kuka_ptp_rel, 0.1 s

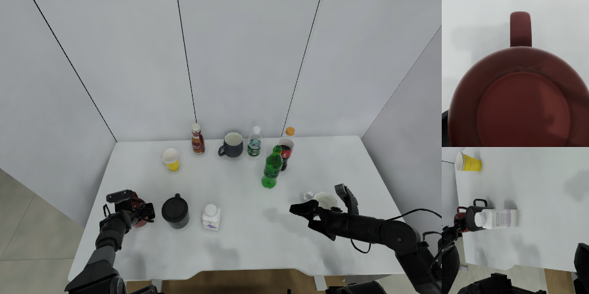R joints 10 45 -41 42 58 16, 178 -157 225, 45 64 -62, -13 -64 -76, 100. L joints 19 74 -30 -10 19 11, 272 386 52, 49 13 -86, 28 -96 2, 99. Camera -63 68 844, 63 0 -78, -2 -100 -2

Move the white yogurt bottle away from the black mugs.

R: GRIP(99.8)
L: PTP_REL {A1 0.16, A2 -1.47, A3 -0.27, A4 0.53, A5 1.72, A6 -0.46}
L: GRIP(99.8)
